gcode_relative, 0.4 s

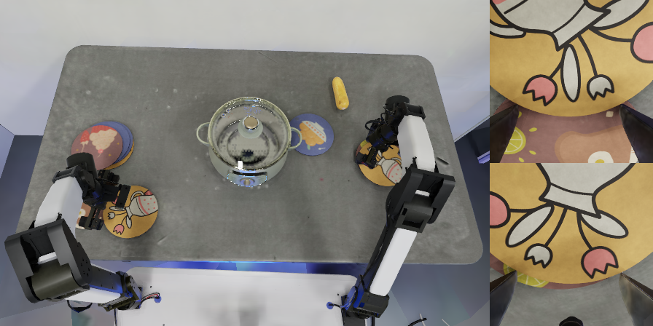R 460 -369 28, 6 12 -99, -88 47 0, 88. L 247 417 17, 1 8 -100, -99 14 0, 88. Camera 10 30 944, 39 -2 -92, 3 -100 3

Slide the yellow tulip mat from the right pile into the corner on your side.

T1 G91 G1 X-9.7 Y-19.4 Z-0.1 A-0.6 B0.4 C-1.9 S87.8
T2 G91 G1 X-6.1 Y-44.1 Z0.4 A0.0 B0.0 C1.2 S87.8
